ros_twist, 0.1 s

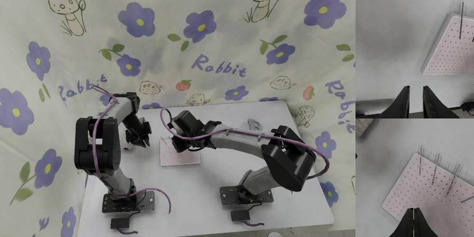R 212 35 104, 26 47 -84, 54 -80 -27, 1. L 218 159 93, -25 -27 -93, 26 -94 21, 13. Camera -149 37 898, 52 -2 -86, -6 -100 -1

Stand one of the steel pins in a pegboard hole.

right_twist: {linear: {x: -0.071, y: 0.079, z: 0.027}, angular: {x: 0.17, y: -0.53, z: 0.42}}
right_gripper: {position: 0.000}
left_twist: {linear: {x: 0.000, y: 0.000, z: 0.000}, angular: {x: 0.00, y: 0.00, z: 0.00}}
left_gripper: {position: 0.012}
